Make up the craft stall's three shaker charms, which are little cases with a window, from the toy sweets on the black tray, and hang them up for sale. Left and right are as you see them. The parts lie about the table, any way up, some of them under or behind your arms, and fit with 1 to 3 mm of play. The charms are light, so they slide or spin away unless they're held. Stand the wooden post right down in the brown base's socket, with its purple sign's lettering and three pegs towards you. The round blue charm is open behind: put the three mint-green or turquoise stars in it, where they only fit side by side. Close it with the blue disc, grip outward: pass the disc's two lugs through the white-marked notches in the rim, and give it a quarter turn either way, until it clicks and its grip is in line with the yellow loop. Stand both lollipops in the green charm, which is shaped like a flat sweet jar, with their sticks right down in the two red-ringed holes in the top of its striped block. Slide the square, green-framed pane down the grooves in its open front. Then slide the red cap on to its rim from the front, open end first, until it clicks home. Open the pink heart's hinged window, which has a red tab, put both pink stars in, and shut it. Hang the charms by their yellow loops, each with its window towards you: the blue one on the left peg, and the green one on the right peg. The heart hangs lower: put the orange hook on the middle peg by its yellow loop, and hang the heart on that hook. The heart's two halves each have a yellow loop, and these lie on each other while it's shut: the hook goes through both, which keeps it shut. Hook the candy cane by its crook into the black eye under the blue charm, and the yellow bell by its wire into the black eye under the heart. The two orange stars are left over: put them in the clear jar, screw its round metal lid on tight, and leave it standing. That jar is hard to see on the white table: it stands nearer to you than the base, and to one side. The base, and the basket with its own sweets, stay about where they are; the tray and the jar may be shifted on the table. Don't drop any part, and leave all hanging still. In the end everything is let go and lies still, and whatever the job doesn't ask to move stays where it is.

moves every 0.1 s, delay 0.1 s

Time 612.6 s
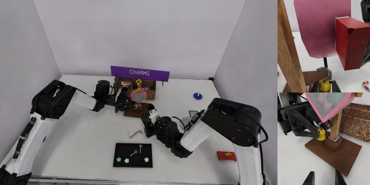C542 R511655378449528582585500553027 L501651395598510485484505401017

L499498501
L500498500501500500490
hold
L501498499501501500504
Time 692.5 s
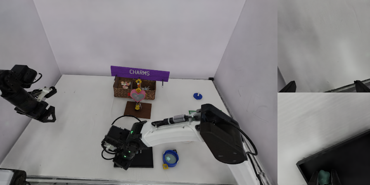C542 R487671329475596512542500591016 L407631355509597525594500466084

R486472503502500507500
R484472503502500508500
R483472504503500508500
R482473504503500509500
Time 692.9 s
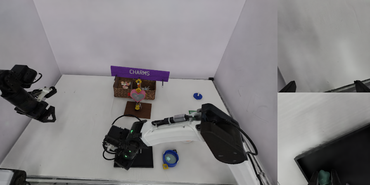C542 R488671329478597511542500591016 L407631355509597525594500466084

R482475504503500509500
R487483502502500506500
R492494501501500504500
R495502500
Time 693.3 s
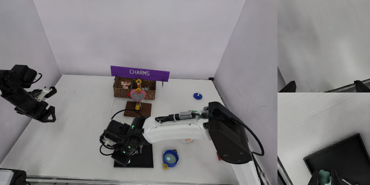C542 R484663330470595513542501591016 L407631355509597525594500466084

R499505499
R500506499
R501506499
R502507499
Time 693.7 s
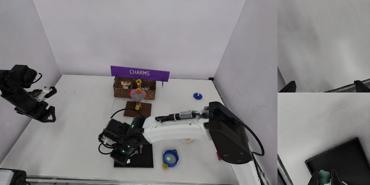C542 R483662331469594514542501591016 L407631355509597525594500466084

R503507499
R503507499
R504507499
R504507498
R504506498
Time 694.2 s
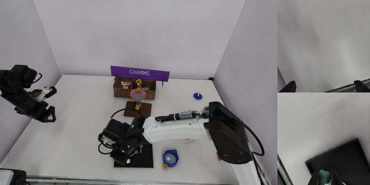C542 R483663331469594514542501591016 L407631355509597525594500466084

R502505499
R501503500
R501503499
R501503499
R501503499
R501503500
R501503500
R501502500
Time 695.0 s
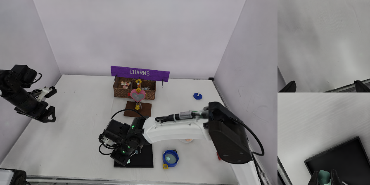C542 R483663330469594513542501591016 L407631355509597525594500466084

hold
hold
hold
R515499499
R530497499
